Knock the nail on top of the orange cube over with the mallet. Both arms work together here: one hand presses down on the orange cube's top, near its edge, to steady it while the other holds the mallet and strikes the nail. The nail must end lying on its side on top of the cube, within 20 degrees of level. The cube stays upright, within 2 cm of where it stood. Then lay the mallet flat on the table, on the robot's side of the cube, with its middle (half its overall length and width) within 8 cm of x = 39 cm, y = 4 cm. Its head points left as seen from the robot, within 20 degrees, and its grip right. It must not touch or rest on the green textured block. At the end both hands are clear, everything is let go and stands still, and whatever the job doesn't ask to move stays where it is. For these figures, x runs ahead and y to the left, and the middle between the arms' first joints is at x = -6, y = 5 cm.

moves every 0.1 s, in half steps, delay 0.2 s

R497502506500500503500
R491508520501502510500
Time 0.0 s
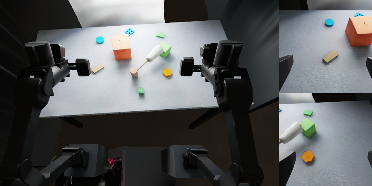C567 R559630339503562579600499496087 L433633343503564577600498498087

R483520542501504521500
R471534559500506531500
R463546573498508541500
R454556582495510547500
R449566585494510551500
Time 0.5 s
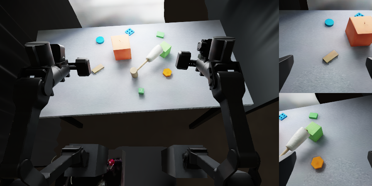C567 R554636350495562579598519492086 L433633343503564577600498498086

R443574582493510555500
R441582577490510555500
R439588569487510555500
R440586559484510552500
R445584546483510548500
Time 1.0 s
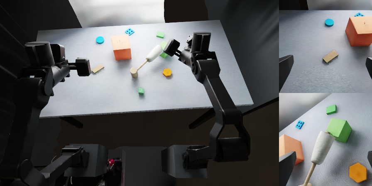C567 R539656370474561575578559479086 L433633343503564577600498498086

R450574535486508542500
R459564527487506535500
R469548517489506525500
R482528510493504516500
R493508504
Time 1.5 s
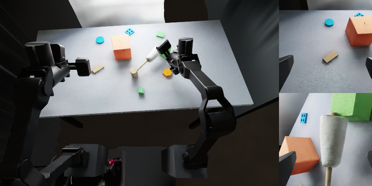C567 R528674378460559570552577464086 L433633343503564577600498498086

hold
hold
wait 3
R496506507 L504506510500504500483
R493510513 L510510518500506500483
R493510518 L514512523500508500494
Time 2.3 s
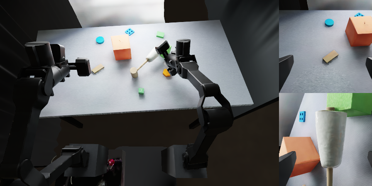C567 R527676379458559569550578463086 L433633343504564577600497498075

R493512518 L513512524501508501508
R493512518 L514514526501508501500
R491512517 L513512524501506501500
R493514518 L513512524500508500500
R493512518 L513512524500508500500
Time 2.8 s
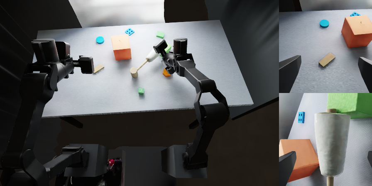C567 R525679383458559569550578464086 L436637349508563577600498491068

R494508511 L508508517
R494508511500500500488 L508504517503506500484
R491510514500500500488 L510508521503506500484
R493512516 L513512524501508501494
R491512517 L514512523500508500508
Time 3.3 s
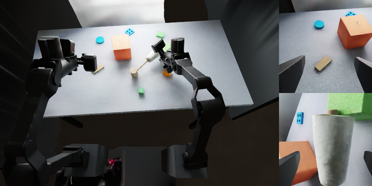C567 R523682386458559569551578464071 L439640354513563577599497486044

R491514517 L513512524500508500500
R491514517 L511510526501508501500
R491512517 L513510524501508501500
R491512517 L513512524501508501500
R494508511 L510506516
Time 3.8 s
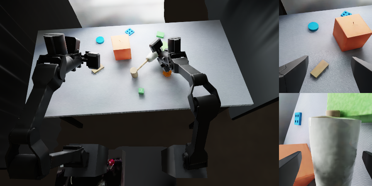C567 R520686391458559569551578463073 L442644361518563575598498479050

R497504506500500500460 L508506517501504499484
R499498501500500500460 L510508521501506499484
R500500500500500500460 L511512526501508501494
R500500500500500500460 L513512524501508501508
R499502499500500500460 L513510524501508501500
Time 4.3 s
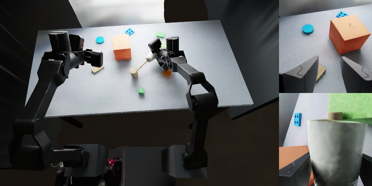C567 R520686392458559569550578463044 L445647366522563575596498473035

R501502499500500500460 L514510526500508500500
L514510526501508499500
L513512524503508500500
L510506516
R499492499 L508506517501504501485
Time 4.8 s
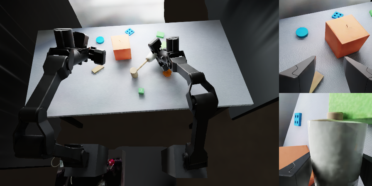C567 R520686392458559569550578463044 L448650371527562573595497468033

R499478499 L510508521500506500485
R500470500 L513512524500508500494
R499466501 L514512523501508501507
R497468500 L513512524501508501500
R500468500 L513510524501508501500
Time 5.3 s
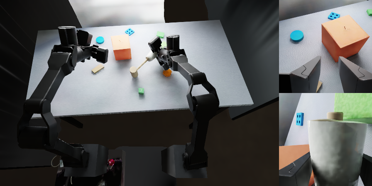C567 R520682391458560568550578463044 L451653376530562572593498463015

R499468499 L513510524501508499500
R500468500 L514512523501508499500
R500476500 L510506516
R499478501501504501490 L507504516501504501485
R499478501500506503490 L508506517501506501485
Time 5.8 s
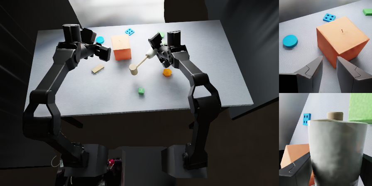C567 R519676391458560569550578463044 L454657381535562570590498457016

R501474501499506504490 L510508518501506501500
R501476501 L508508517501506501500
R501480501499504501490 L507504516
R499482501499504501490 L507504513500504500500
R501480501500504503490 L506504511
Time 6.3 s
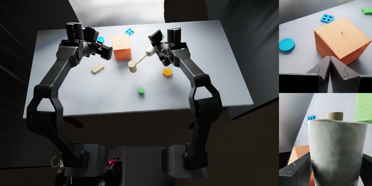C567 R519671391460560569548578460044 L456659385537562569588499453000

R500482500 L506504511500504500500
R499484501500504503490 L504504510
R500484503 L506500509503504500500
R501486501 L504502507
R500486500499502501490 L504502507
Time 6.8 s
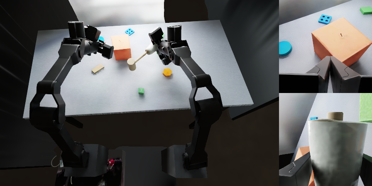C567 R519668391461560570545579458044 L457660387539562568587498451000

R500488500 L503504509500502500500
R501488501499504501490 L503502509
R501488501 L504502507500504500500
R499488501 L504502507
R499484501501502501490 L503502509
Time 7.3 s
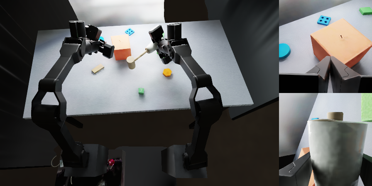C567 R519666391462561570544578456044 L458661389541562567586498449000

R501486501 L503502509501502501500
R500486500500502503490 L503502509
R499490501 L503500506
R500494503 L503500503
R500494500
